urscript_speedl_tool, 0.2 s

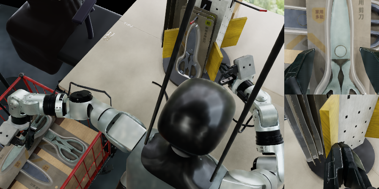R 242 714 535, -45 21 87, 89 3 45, 0. L -388 867 342, -24 89 -39, -91 -6 41, 59. Camera 870, 0 86 52, 100 0 0

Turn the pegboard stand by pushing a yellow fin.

speedl(in_tool([0.021, -0.174, 0.075, -0.29, 0.04, 0.04]), a=5) # right
rq_move(255) # right
speedl(in_tool([-0.001, 0.003, 0.001, 0.00, -0.01, -0.01]), a=5) # left
rq_move(70) # left
